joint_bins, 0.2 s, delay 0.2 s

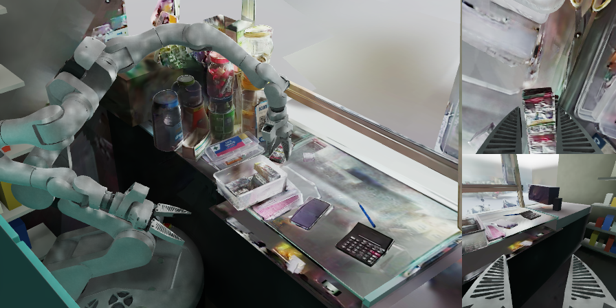R joints -128 3 9 -162 6 -16 6, 337 -262 99, 93 1 -37, 1 -100 1, 119. L joints -60 23 148 -64 -32 -2 -58, 625 294 22, 8 16 -98, -90 44 0, 67. Camera 609 -1489 1236, -8 82 -56, 99 10 0

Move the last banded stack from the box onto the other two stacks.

128 128 128 128 128 128 128 252 125 129 128 126 128 128 126 202
